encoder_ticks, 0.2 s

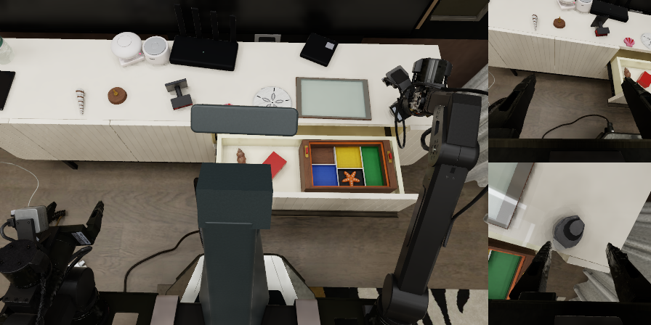R joints -14 110 -84 4 -2 -40, 506 -456 228, 52 -19 -83, 40 -81 44, 66. L joints -2 1 -2 -3 1 -9, 153 331 376, 91 -1 -41, 6 -99 14, 101. Camera -5 -12 1069, 36 0 -93, 3 -100 1
1884,3302,1094,2093,2021,1592,66,2026,2055,2025,2009,2064,1949,101

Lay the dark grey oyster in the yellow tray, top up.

1879,3323,1052,2135,2032,1691,66,2026,2055,2025,2009,2064,1949,101
